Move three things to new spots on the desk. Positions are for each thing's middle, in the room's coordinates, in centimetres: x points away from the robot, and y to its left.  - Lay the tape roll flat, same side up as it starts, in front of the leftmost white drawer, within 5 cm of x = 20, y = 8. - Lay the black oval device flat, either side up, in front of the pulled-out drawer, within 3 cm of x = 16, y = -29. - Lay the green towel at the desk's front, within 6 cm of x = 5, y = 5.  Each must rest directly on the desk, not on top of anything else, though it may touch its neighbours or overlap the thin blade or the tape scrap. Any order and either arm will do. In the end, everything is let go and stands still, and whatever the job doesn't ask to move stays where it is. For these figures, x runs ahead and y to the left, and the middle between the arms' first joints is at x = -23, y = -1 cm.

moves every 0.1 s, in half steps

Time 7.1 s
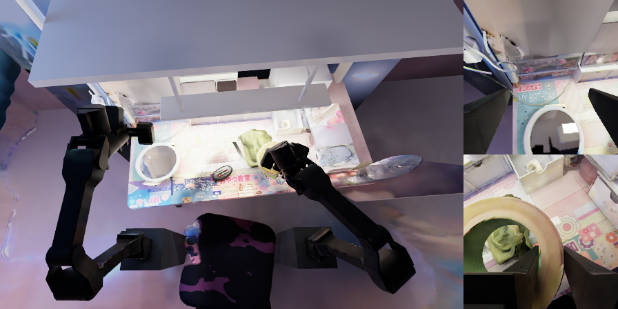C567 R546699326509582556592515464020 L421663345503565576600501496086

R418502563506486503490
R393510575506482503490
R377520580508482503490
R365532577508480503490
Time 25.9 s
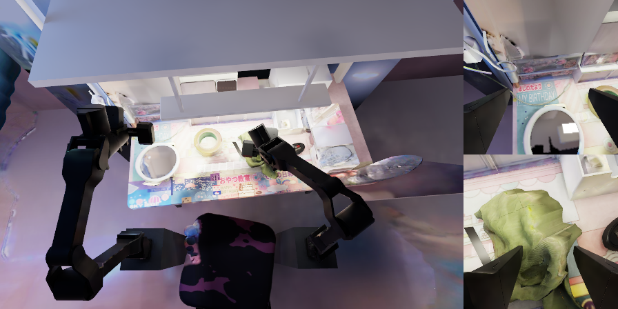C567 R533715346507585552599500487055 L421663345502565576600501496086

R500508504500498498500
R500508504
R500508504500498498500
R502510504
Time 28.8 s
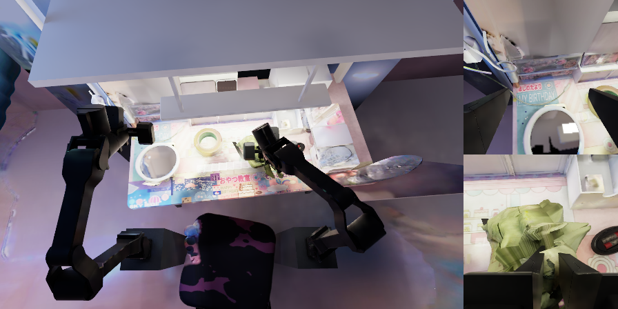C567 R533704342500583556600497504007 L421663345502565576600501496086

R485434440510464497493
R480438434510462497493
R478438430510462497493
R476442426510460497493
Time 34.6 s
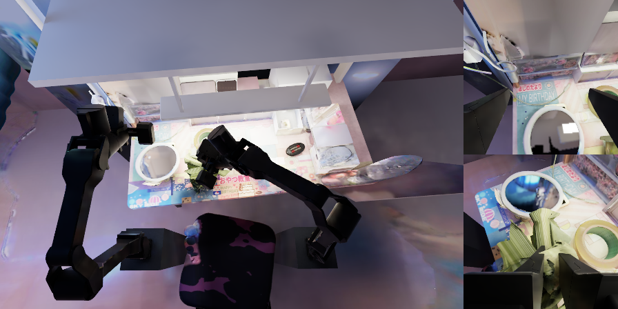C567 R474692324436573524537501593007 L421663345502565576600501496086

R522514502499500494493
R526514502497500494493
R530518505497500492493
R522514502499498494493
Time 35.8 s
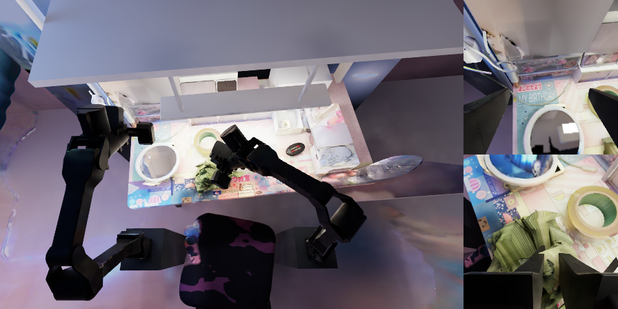C567 R486702325445581521537502593007 L421663345502565576600501496086

R514524501
R512526503498500496493
R512526503499500494493
R512522503
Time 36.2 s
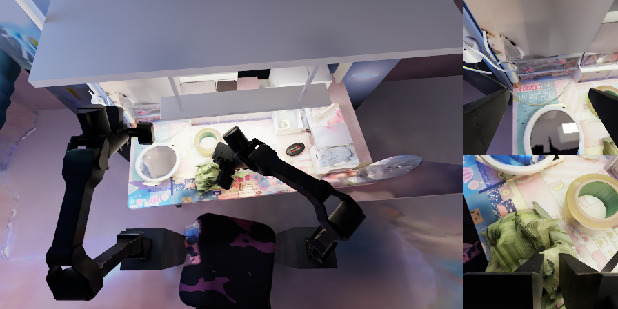C567 R488706326447583520537501593007 L421663345502565576600501496086

R510522499498498496493
R508522499
R504520500498500498493
R506520501
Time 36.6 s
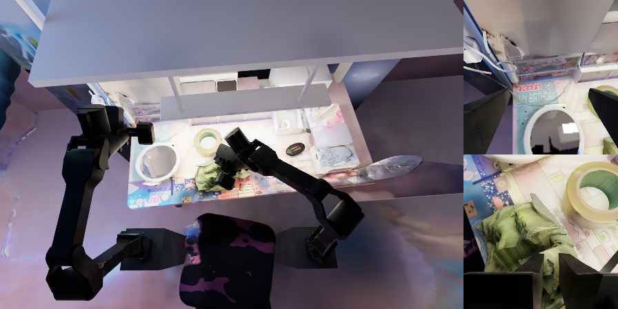C567 R490710326449584519537502593007 L421663345502565576600501496086

R504516500498500496493
R506516501
R502510500
R502510500
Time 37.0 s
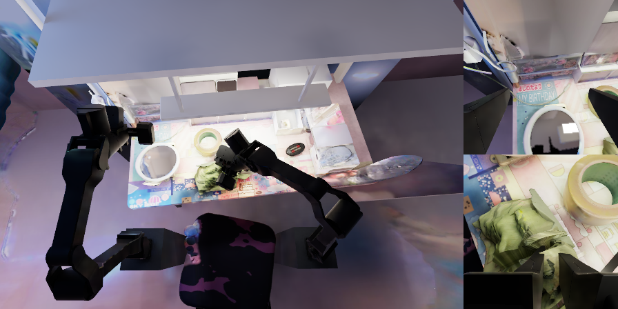C567 R491712326450585519537502593007 L421663345502565576600501496086

R502512500
R502512500
R502514498
R502510500498500498493
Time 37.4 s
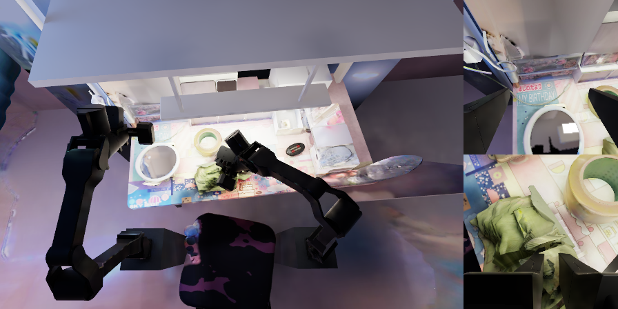C567 R491714326450585519537502593007 L421663345502565576600501496086

R502512500
R500510500
R502510500
R502510500
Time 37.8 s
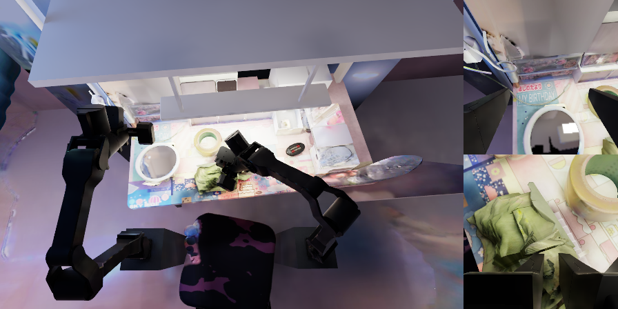C567 R491716326451585518537502593007 L421663345502565576600501496086

R502512500
R502512500500500496493
R502508498
hold
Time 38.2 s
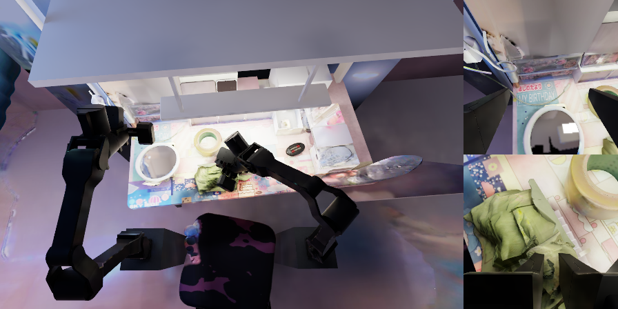C567 R491717326452586518537501593007 L421663345502565576600501496086

hold
hold
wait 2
R500502500500500500540
R500500500500500500540
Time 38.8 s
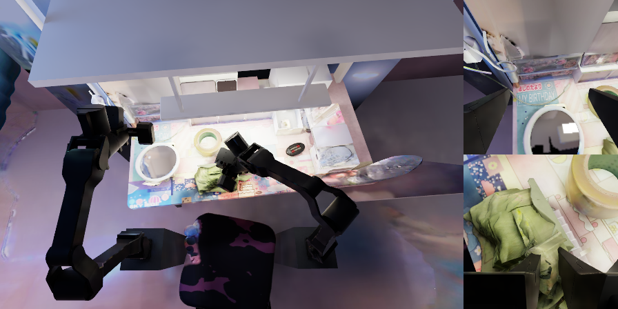C567 R492718326452586518537501593023 L421663345502565576600501496086

R500500500500500500539
R498500500500500500518
hold
hold
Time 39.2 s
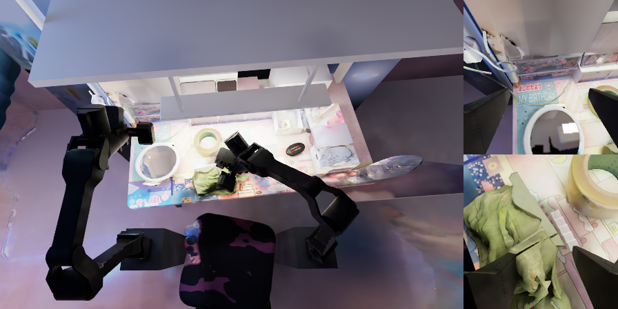C567 R492717326452586518537501593053 L421663345502565576600501496086

hold
R514478495
R529452488
R542432484
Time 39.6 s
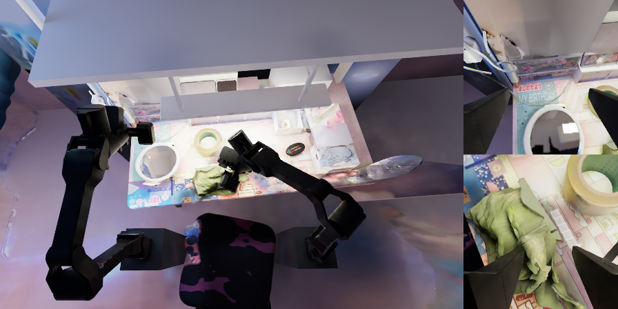C567 R495711325452586518537501593052 L421663345502565576600501496086

R546426482
R529452488
R510484495
hold
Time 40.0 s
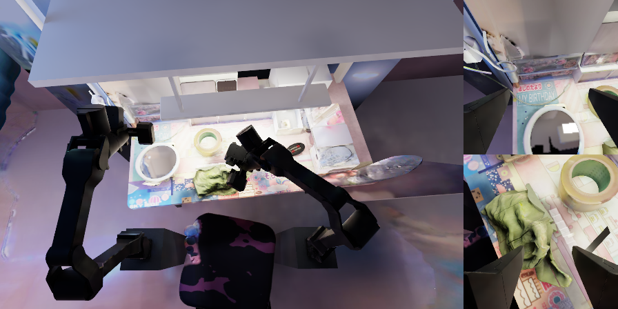C567 R500703323452586518537501593052 L421663345502565576600501496086

hold
hold
hold
hold
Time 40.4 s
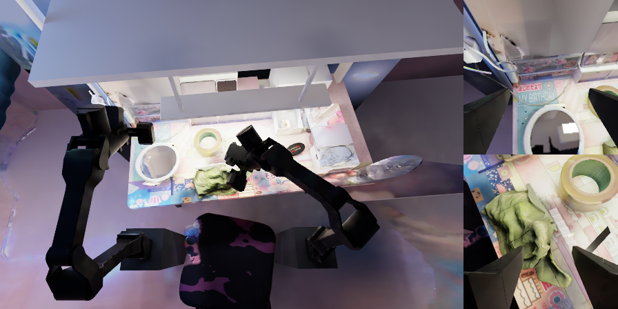C567 R500703323452586518537501593052 L421663345502565576600501496086

hold
hold
hold
hold
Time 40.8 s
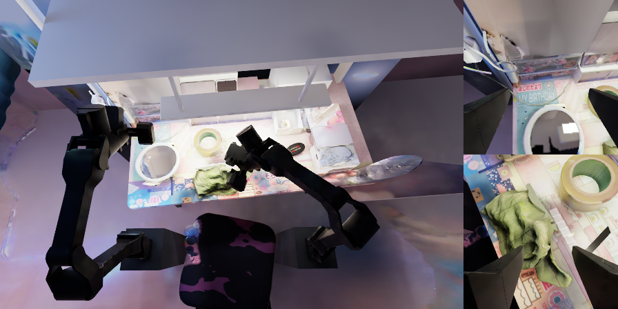C567 R500703323452586518537501593052 L421663345502565576600501496086

hold
hold
hold
hold
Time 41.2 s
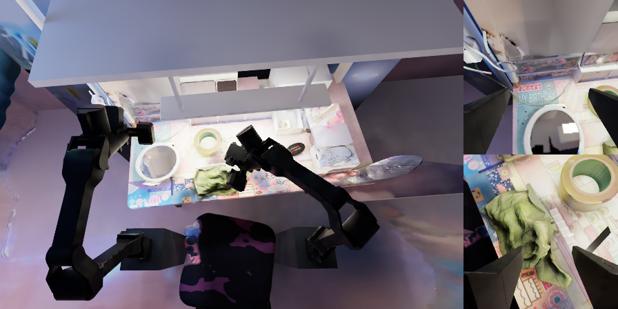C567 R500703323452586518537501593052 L421663345502565576600501496086

done
